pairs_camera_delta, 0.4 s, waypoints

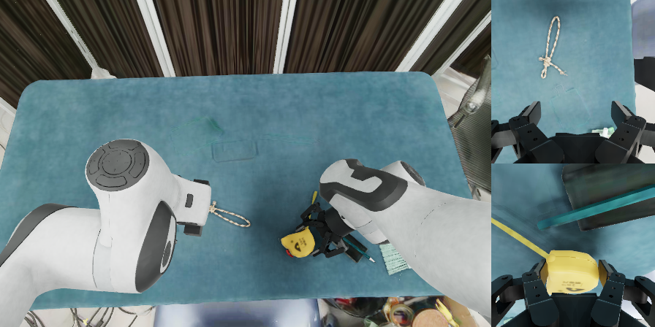R 166 206 832, -51 57 64, 49 81 -32, 59. L -146 118 654, -1 36 93, -12 93 -36, 85. Camera 878, 0 -36 -93

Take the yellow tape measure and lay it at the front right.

R: position x=+0 y=+0 z=+6 rotation rx=+0.1 ry=+0.1 rz=+0.6 grip=+26 | L: position x=+1 y=+1 z=+0 rotation rx=+0.0 ry=+0.1 rz=+0.3 grip=-1
